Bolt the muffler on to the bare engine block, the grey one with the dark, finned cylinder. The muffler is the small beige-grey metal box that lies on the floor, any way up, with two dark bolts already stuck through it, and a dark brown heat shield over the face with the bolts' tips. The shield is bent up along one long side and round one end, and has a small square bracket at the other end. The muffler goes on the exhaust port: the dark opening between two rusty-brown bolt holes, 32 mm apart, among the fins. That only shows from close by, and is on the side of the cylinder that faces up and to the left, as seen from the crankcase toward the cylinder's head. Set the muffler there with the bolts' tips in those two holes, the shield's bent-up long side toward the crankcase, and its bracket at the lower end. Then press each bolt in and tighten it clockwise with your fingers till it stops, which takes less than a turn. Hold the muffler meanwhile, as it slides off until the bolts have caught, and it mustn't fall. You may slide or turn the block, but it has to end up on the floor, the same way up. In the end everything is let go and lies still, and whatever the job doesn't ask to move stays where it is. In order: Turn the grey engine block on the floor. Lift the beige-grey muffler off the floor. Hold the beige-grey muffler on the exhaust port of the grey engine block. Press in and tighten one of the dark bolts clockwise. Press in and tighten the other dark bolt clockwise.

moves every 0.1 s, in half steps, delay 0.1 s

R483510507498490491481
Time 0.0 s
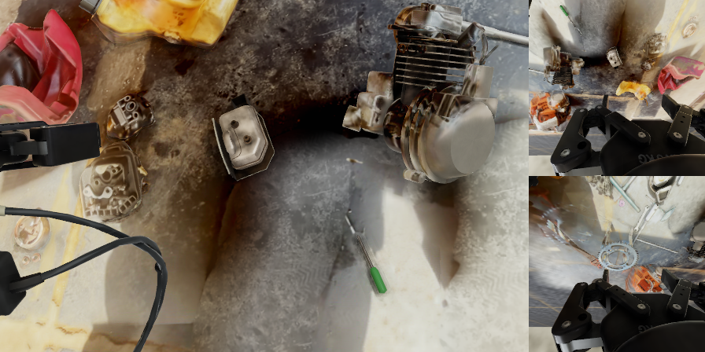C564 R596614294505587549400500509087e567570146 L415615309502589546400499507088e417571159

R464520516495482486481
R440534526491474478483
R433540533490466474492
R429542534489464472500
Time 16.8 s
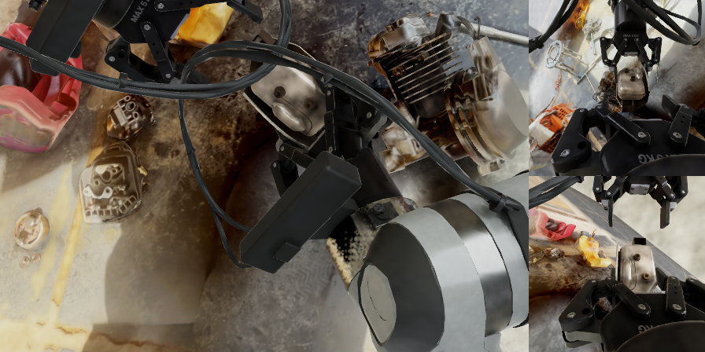C564 R462647329459517590573448544066e553549228 L452635333563575478425551458088e419545235

hold
hold
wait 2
L509512498499498501500
L516524494497496503500
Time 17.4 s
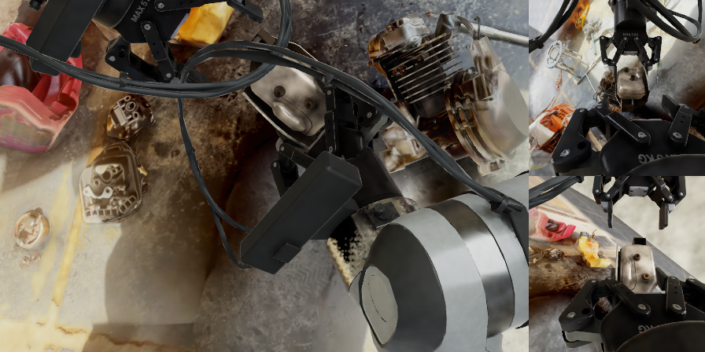C564 R462647329459517590573447544066e553549227 L452635333563574478425551458088e419545235

L525536492
L527536492
L522530494
L517522495
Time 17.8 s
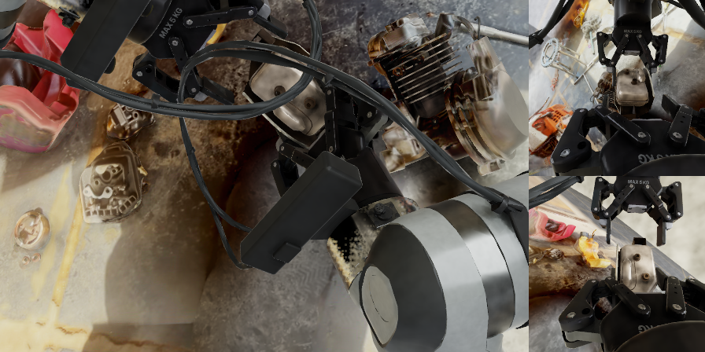C564 R462647329459517590573447544066e553549227 L457642331562575477425549456088e420545235

L510514496
L507508496
L503504497
hold
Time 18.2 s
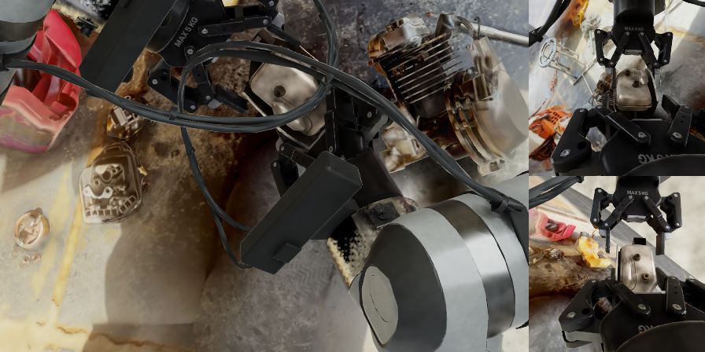C564 R462647329459517590573447544066e553549227 L459644331562575477425549456088e420545235

hold
hold
L500500500501498501460
L501500499501498501460
L501500499500500500460
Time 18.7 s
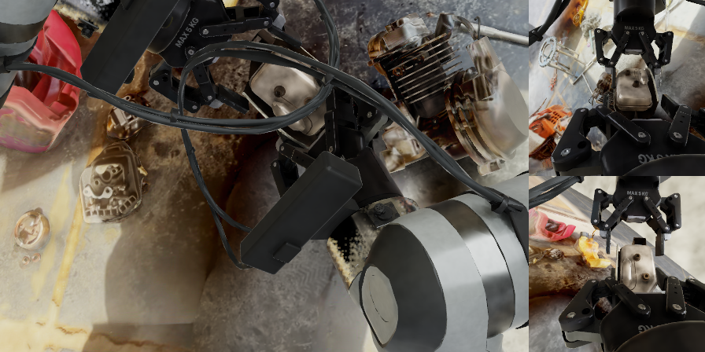C564 R462647329459517590573447544066e553549227 L459644331562575478425549456075e420545235

L500502500500500500460
L499502501500500500460
L499502501500500500460
L499502501500500500460
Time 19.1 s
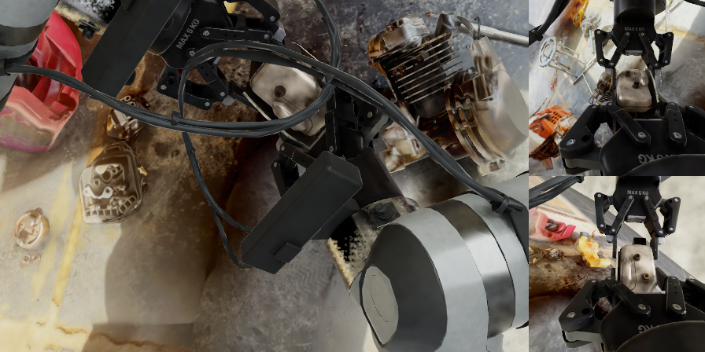C564 R462647329459517590573447543066e553549227 L459644330562575478425549456064e420545235

R499500499500500500521
R499500499500500500521
R510496472500500500521
R524494446500500500515
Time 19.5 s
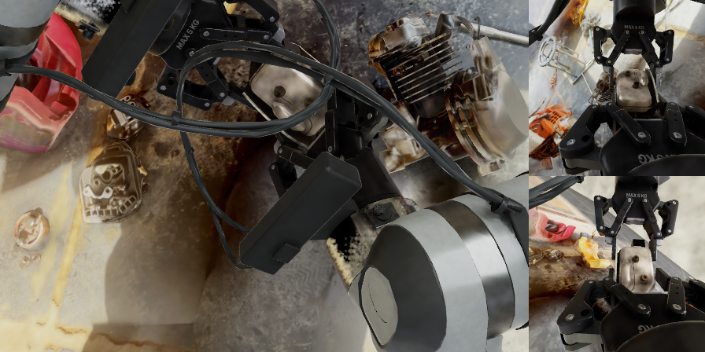C564 R462646328459517589573447544080e555548224 L458645331562575478425549456064e420545236

R547498429492508499507 L506504510496492490490
R554500431484516500500 L510518518496482480490
R547518469475526498500 L511538530492476470490
R538530504470532497500 L514544533491474465490
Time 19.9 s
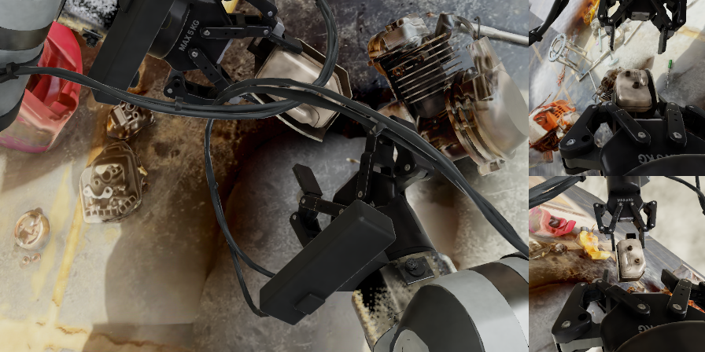C564 R472646315468525591578452541087e560545216 L460648334573566483437556446064e421547241

R533542525466534495500 L516540539489474464490
R531540520468534497500 L515538538489474464490
R535538515469536495500 L515534538488476462490
R536538513469536495500 L513538536490476461490
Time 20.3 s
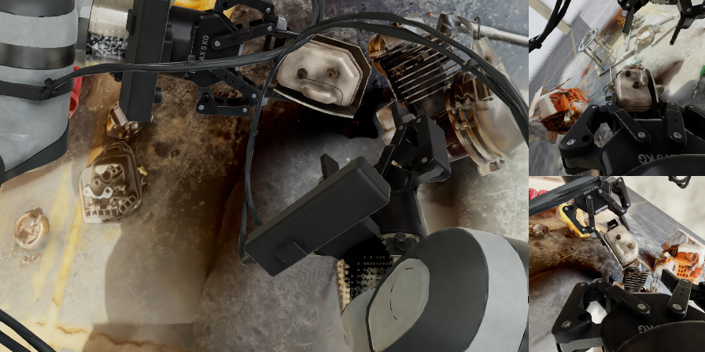C564 R480654319492546588586459529087e559546218 L463657342590543495466563431064e423552255

R533540516470536497500 L513540539487478461490
R534540518472538495500 L515538538487480461490
R532538515476536494500 L512532538488484462490
R528532513479532494500 L509530532489484467490
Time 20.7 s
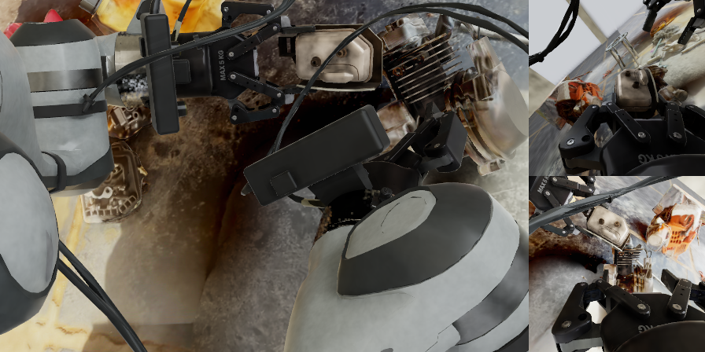C564 R488661323516562577591461513087e556548224 L466665349599516506495562421064e424562271

R522526510483524496500 L508522525490488474490
R517522507486518496500 L507516517493492480490
R510516505490512498500 L505508514497496487490
R507512502493508498500 L501506510498496491490
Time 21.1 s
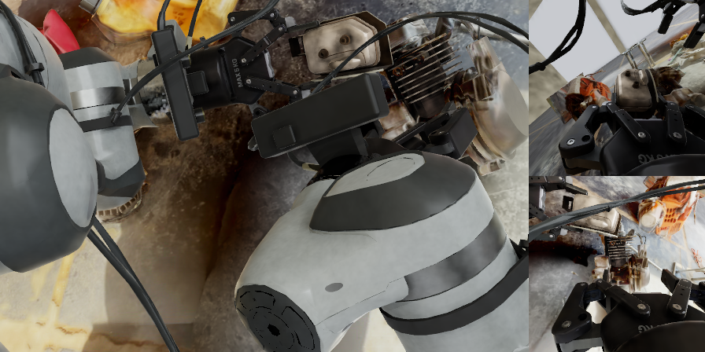C564 R492665325528568567591459503087e553549228 L467670353599501512509557418064e422570279

R503506500
R501506501
R500506500
R500506500
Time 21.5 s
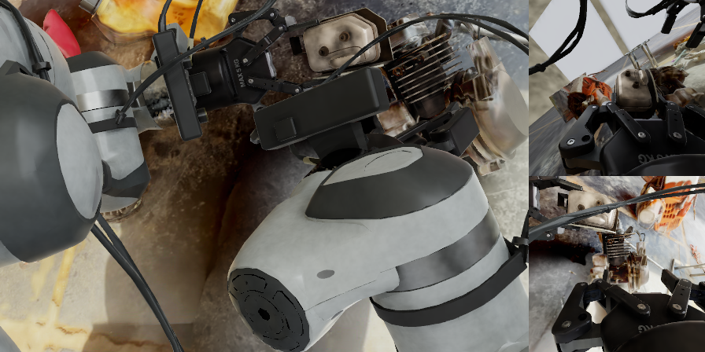C564 R492666325529569566591459502087e553550229 L467670354599500513511556418064e422571281

R500504500
R500504500
R500504500
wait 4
L512504489
L524506479
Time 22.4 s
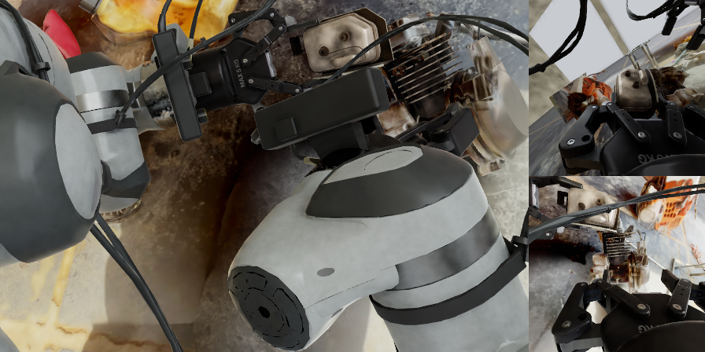C564 R492666325529569566591459503087e553550229 L467670353599499513511556418064e422571280

L542512466
L549514462
L548516463
L540514470
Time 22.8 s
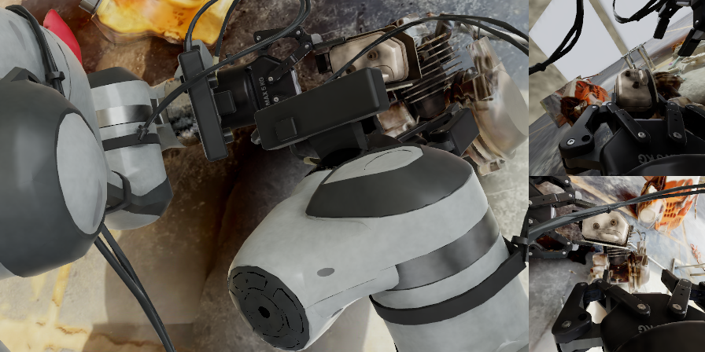C564 R492666325529569566591459503087e553550229 L477672345599499513511556418064e425569279

L528514483503498500490
L522516494
L513516502
L505514506
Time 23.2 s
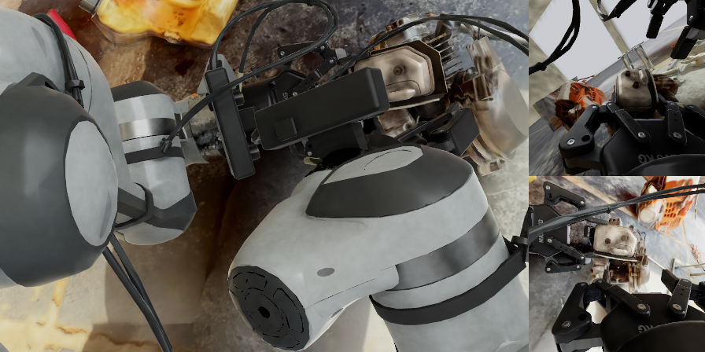C564 R492666325529569566591459503087e553550229 L482675343599499514512557419064e426569279

L502508506
L500504503
hold
hold
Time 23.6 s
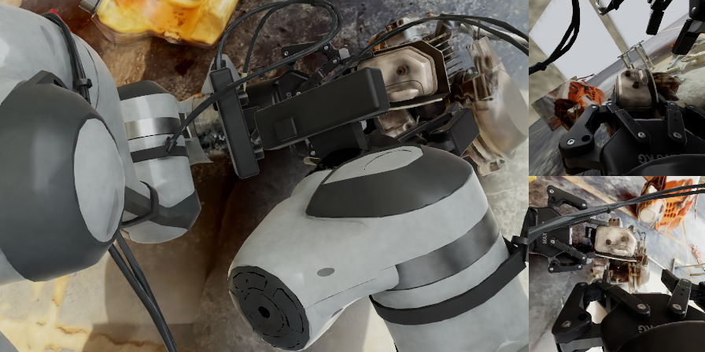C564 R492666325529569566591459503087e553550229 L482676344599499514512557419064e427570279

R495498512495496494460 L503504503497500500490
R491498526491490490460 L502508506494498500490
R483494547484486485460 L504510507
R481494554480482480460 L504510507
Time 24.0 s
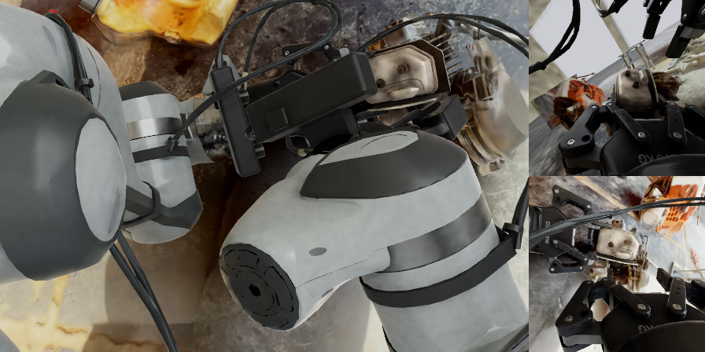C564 R491665329530571563587453512066e551552233 L482677344599499515513555417064e427571280

R480492555479480479460 L504508507
R483494550480480480462 L502508506
R492504536487488488471 L503508503
R498510528493496493480 L503508503
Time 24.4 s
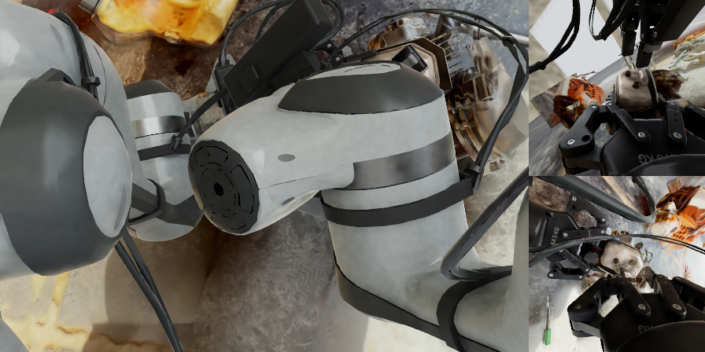C564 R487665340531576557578445530031e549555239 L483678345599499515513555418064e427572281

R503516516497498497489 L503506503
R505514514 L503506503
R506508513 L503506503
R505508509 L503506503
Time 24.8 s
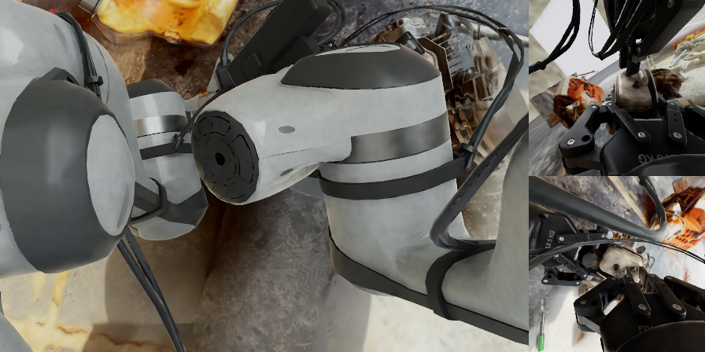C564 R489668343532576556577445531019e548557242 L483678346599499515513555418064e427572281

R502506506 L503506503
R501504507 L501506501
R500502506 L501506501
L501506501
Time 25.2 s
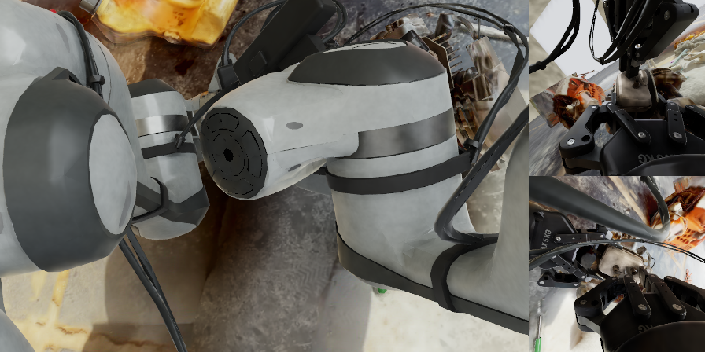C564 R489669344532576556577445532019e548558243 L483678346599499515513555418064e427572281

L501506501
L501506501
L501506501
L501506501
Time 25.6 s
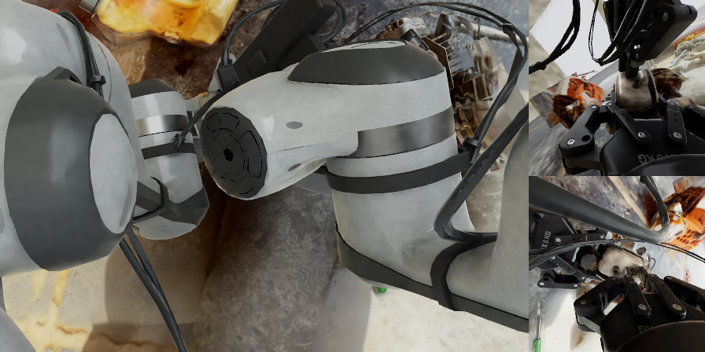C564 R489669344532576556577445531019e547558243 L483678346599499515513555418064e427573282

L501506501
L501504501
L501504501
L501506501
R501502501500500500480 L501506501
R503504503500500500480 L501504501
R504506504500500500483 L501504501
R503506503500500500492 L501506501
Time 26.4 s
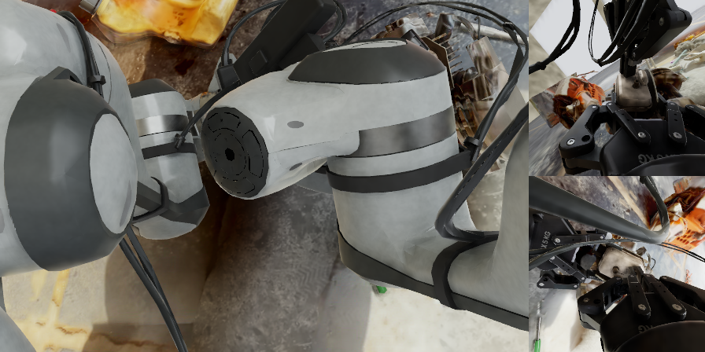C564 R489669344532576557577445531008e548558244 L483678346599499515513555418064e427573282

R503506503513530521492 L501506501
R503506503526560544492 L501506501
R503506503530570551492 L501506501
R503506503531572556492 L501506501
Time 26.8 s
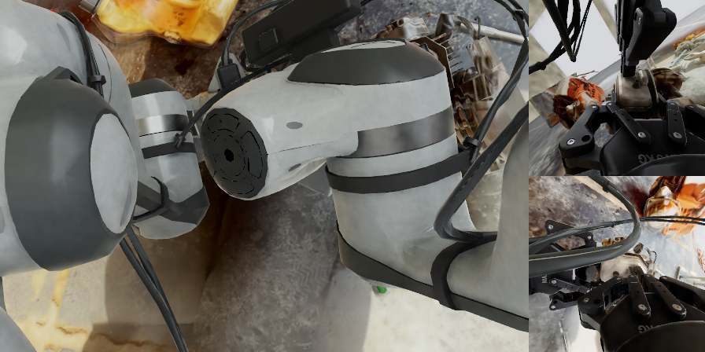C564 R489669344532576557594466492008e547558243 L483678346599499515513555418064e427573282

R503506503531574556492 L501506501
R501506501531574556492 L500506500
R501508504532576557492 L500506500
R499502499535580560492 L500504500
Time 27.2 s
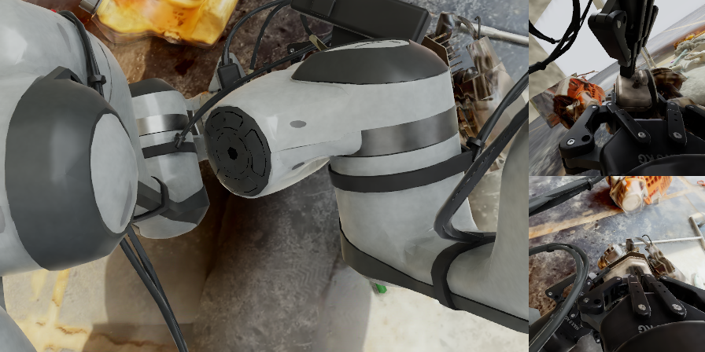C564 R489670344532576557589496455008e547558243 L483678346599499515513555418064e427573282

R500506503552626595492 L500504500
R500508503545604578492 L500504500
R501510504546604579492 L500506500
R500508503559638606492 L500504500
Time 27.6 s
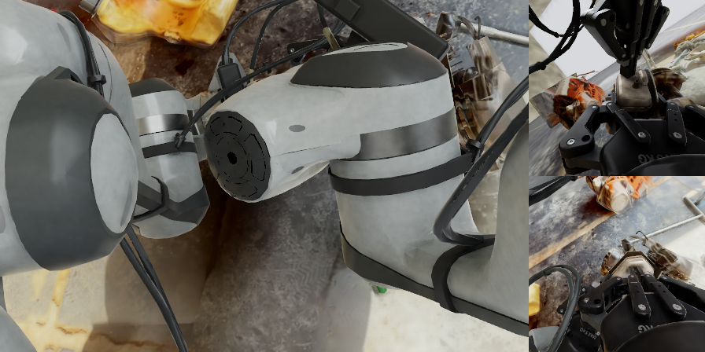C564 R490670344532576556563527427008e546558243 L483678346599499515513555418064e427573282

R501510504563646610492 L500504500
R501512507551616588492 L500504500
R501512507564650614492e486504496 L500504500
R502514509571664622492e482506495 L500504500
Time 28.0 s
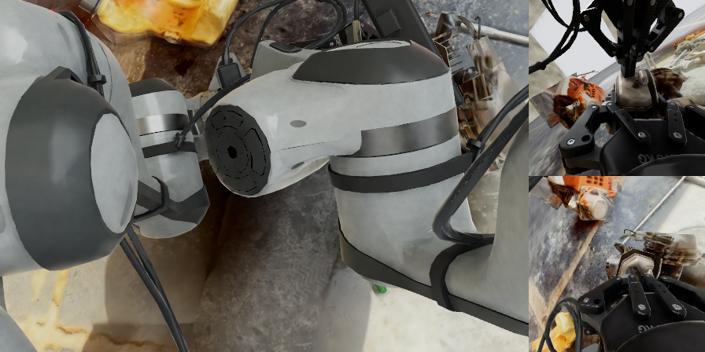C564 R490670344533576556542542419008e546558242 L483678346599499515513555418064e427573282

R504516510589706654492e479506494 L500504500
R504518510592712659492e476508494 L501504499
R505520514595720664492e479508497 L500506497
R505522514594716660492e476510497 L500506497
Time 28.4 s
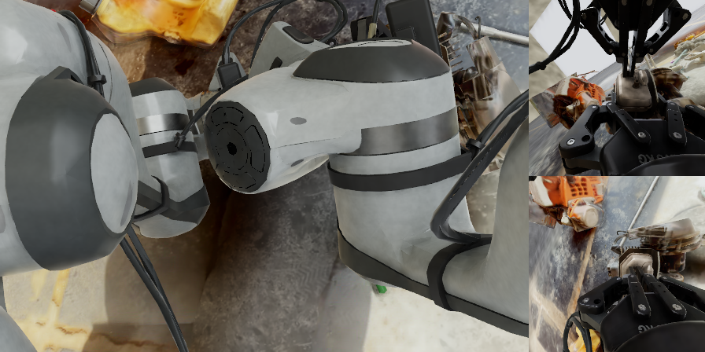C564 R490670344532577555494560420008e546558242 L483678346599499515513555418064e427573282

R507524517582686638492e479510503 L500504497
R505520514569656618492e484508503 L500504497
R506520513554622591492e487508506 L500504497
R506516513541594570492e488508508 L500504497
